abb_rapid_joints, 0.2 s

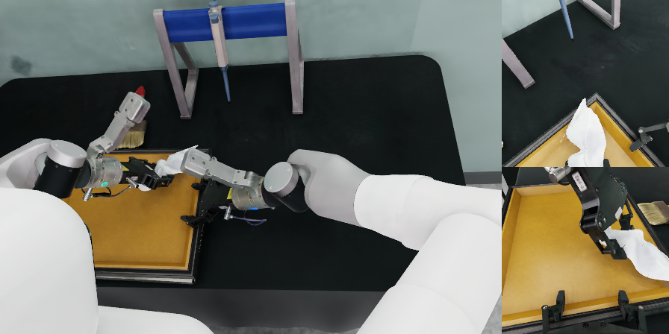R joints 68 33 -109 -84 60 -3 17, 399 65 61, 12 85 -52, 99 -14 0, 69. L joints -36 52 54 -106 -69 51 15, 455 142 83, 46 -33 -82, -59 -81 0, 40. Camera 11 -208 875, 50 17 -85, 9 -99 -14
T_ROB_R: MoveAbsJ [68.2,33.0,-109.1,-84.0,59.6,-3.4,17.3], vmax, fine, tool0;
T_ROB_R: g_MoveTo 68.6;
T_ROB_L: MoveAbsJ [-36.1,51.7,54.0,-105.8,-68.8,51.3,14.6], vmax, fine, tool0;
T_ROB_L: g_MoveTo 40.2;

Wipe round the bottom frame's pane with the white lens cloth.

T_ROB_R: MoveAbsJ [68.1,33.0,-109.3,-84.0,59.7,-3.0,17.4], vmax, fine, tool0;
T_ROB_R: g_MoveTo 69.0;
T_ROB_L: MoveAbsJ [-36.3,51.6,55.8,-103.5,-66.3,48.9,11.7], vmax, fine, tool0;
T_ROB_L: g_MoveTo 33.3;
